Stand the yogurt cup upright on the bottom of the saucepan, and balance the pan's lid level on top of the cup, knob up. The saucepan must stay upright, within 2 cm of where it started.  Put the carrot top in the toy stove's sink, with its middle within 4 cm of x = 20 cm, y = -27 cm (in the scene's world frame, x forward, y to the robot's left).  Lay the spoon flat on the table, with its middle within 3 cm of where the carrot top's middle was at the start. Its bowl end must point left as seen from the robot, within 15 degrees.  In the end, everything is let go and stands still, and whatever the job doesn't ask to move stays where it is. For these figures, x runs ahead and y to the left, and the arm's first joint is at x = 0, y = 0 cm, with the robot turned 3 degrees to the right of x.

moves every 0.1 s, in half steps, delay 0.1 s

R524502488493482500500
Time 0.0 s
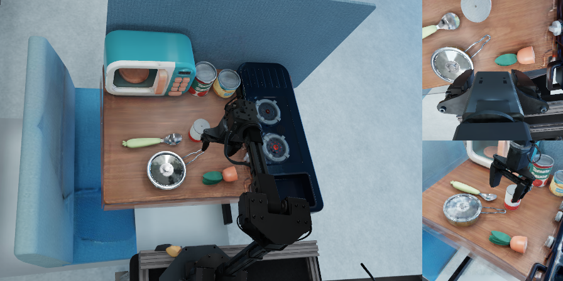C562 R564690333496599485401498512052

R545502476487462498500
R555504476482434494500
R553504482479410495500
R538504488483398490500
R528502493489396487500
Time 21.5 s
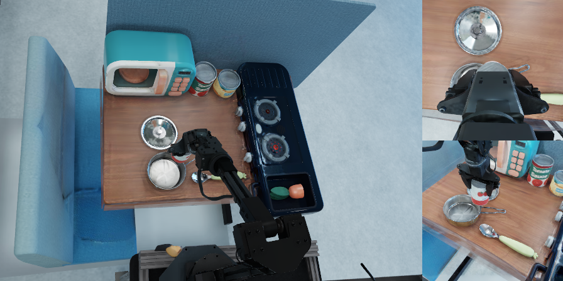C562 R543699331493595531403500477043

R466540455498490499490
R483564473494492498490
R493556485496496499490
R499546487
R501522496498500499514
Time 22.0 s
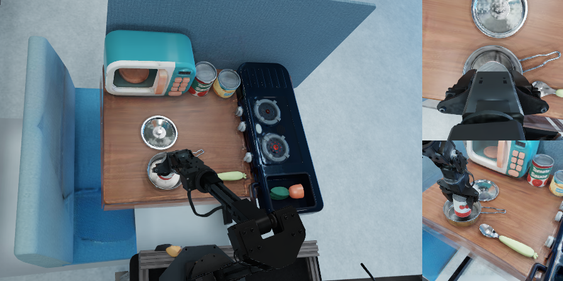C562 R539708326491595530404500473043

R502510497498500499509
R502502497500500500508
hold
hold
hold
R499468504503500502500
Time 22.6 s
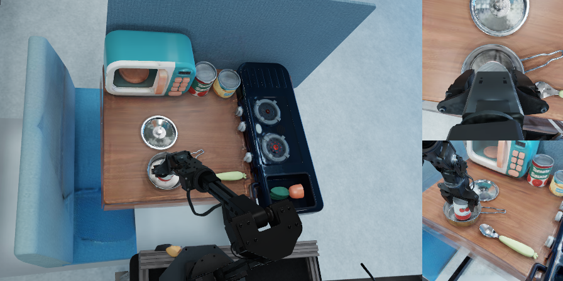C562 R539710326492595530404500473051

R499436512505502504500
R499428522505502504500
R496434529506502502500
R494466560490502497477
R489488593475502494477
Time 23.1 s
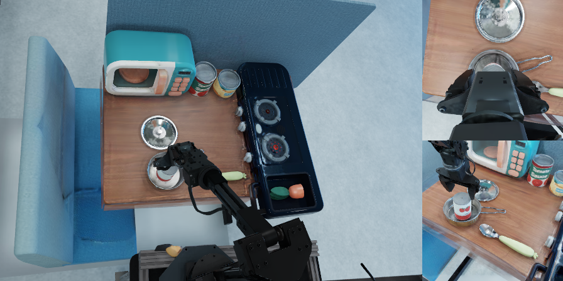C562 R537697330492596528404500472042

R487512612469502492486
R488530608466502492500
R491558580470502493500
R494582552475500494500
R499580519484500495500
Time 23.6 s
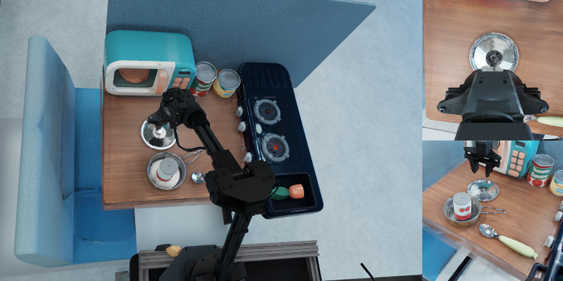C562 R534704352498600506404500473029

R499564504494500498500
R502532501
R502510501
hold
hold
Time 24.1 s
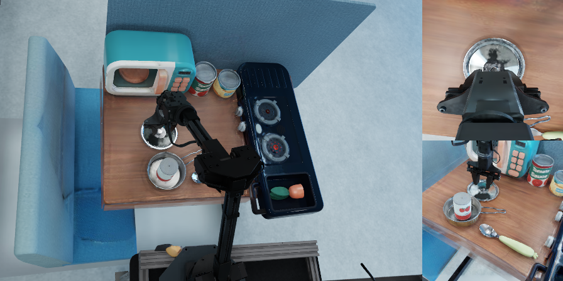C562 R534714353500600500404500472029

hold
R507512500498500499500
R514522501500498497500
R510526503
R506526499
R501514496497500500471
R496504495497500500471
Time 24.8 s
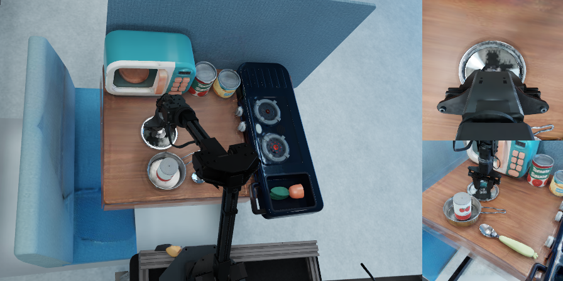C562 R534718353500600501404500472016

R498500496498500499485
R498500499500500500488
R500500497500500500488
R500500497498500499489
R501466506503500500490
R501432513506500502490
R502404507504498501490
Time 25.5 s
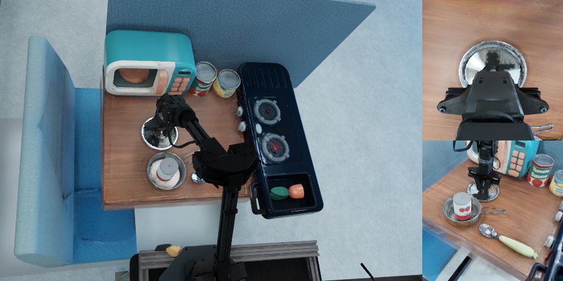C562 R535716352500600498404500472012

R504382505507496500490
R500402473504494501490
R497428446503492500490
R504460414501496498490
R512482399503500500490
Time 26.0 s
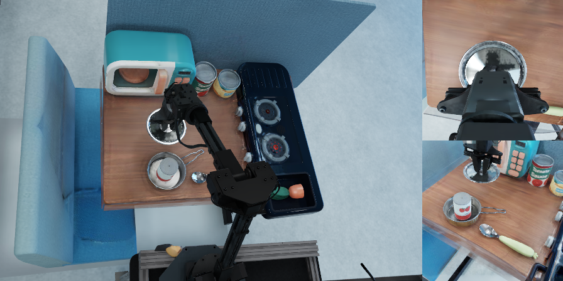C562 R536697346500600500404500471012

R511492404
R511494414
R505508442
R500522463502496501490
R499532482497496500490
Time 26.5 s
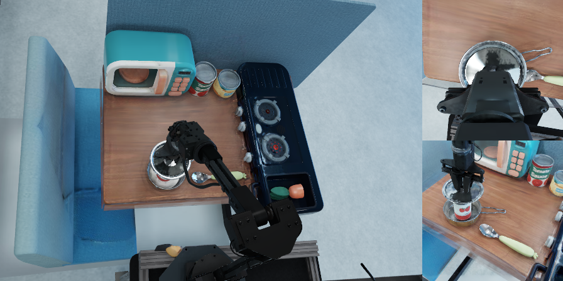C562 R538699326499600501405500470012

R499534487
R500520497498500499518
R502508497497500498518
R501500498498500499515
hold
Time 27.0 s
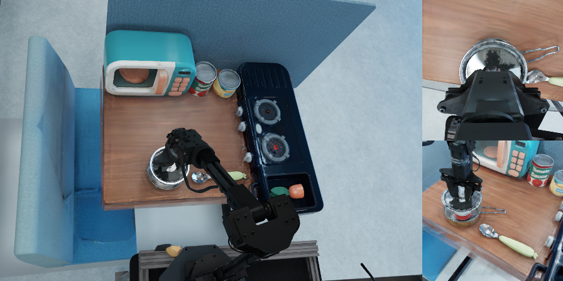C562 R539703325500600500405500470028

hold
hold
R499472504502502501523
R500444510504504501523
R503424510507504500513
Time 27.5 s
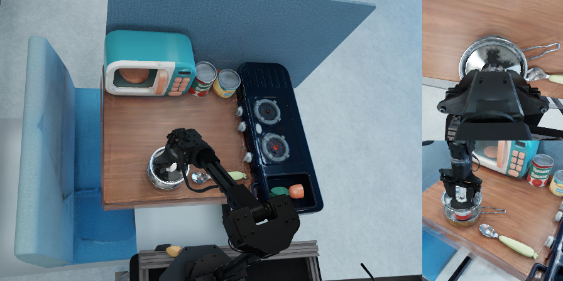C562 R539700325500600498405500470050

R506410509507504500500
R504426505507502500500
R502446507507502500500
R499476502502500501500
R496498499500498500500
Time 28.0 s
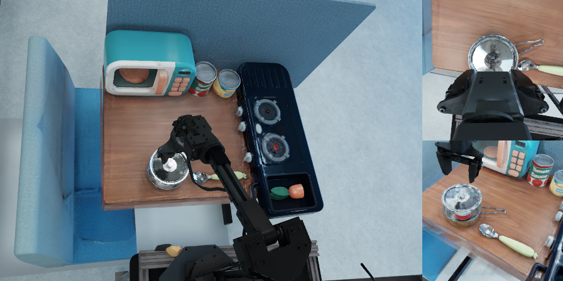C562 R539687326500600500404500471051

R497504498
hold
hold
R499496502
hold
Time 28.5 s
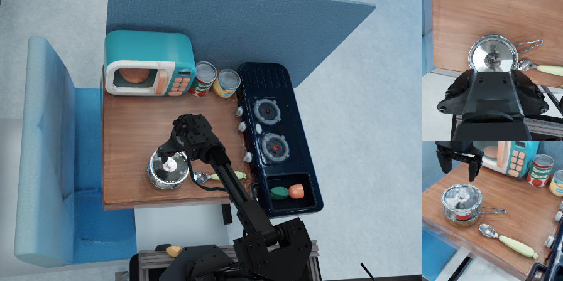C562 R539686326500600500404500471051

hold
hold
hold
hold
hold
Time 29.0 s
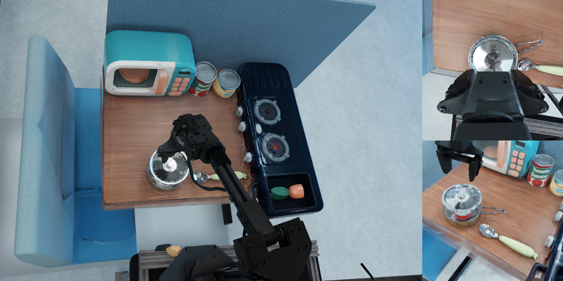C562 R539686326500600500404500471051

hold
hold
hold
hold
hold
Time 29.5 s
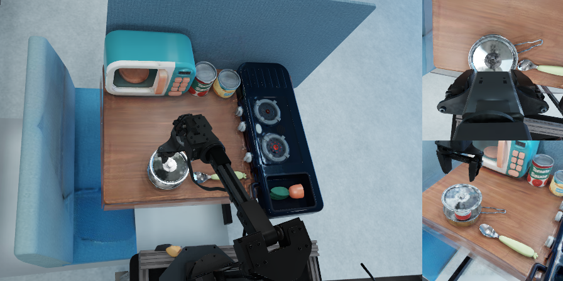C562 R539686326500600500404500471051

done
